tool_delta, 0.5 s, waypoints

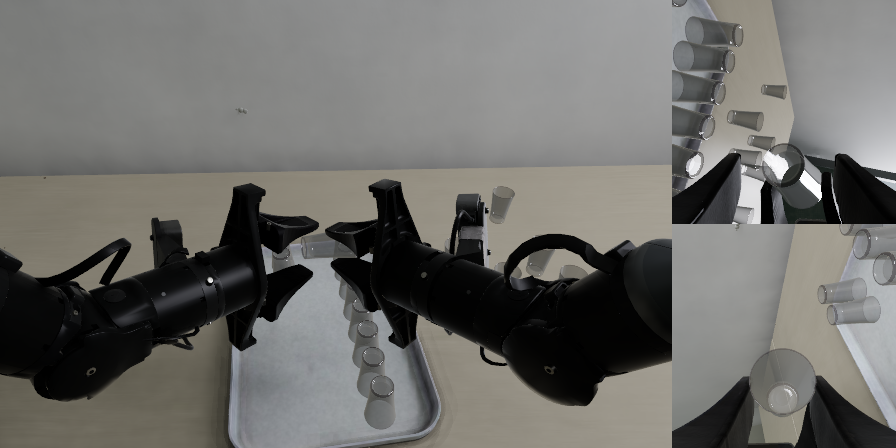R 3 309 347, -65 27 71, 13 96 -24, 32. L -43 312 348, 65 27 71, 14 -96 23, 51. Camera 462, -1 63 78, 100 2 0

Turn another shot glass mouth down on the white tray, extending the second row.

R496504502505501513497 L495496502494500485488
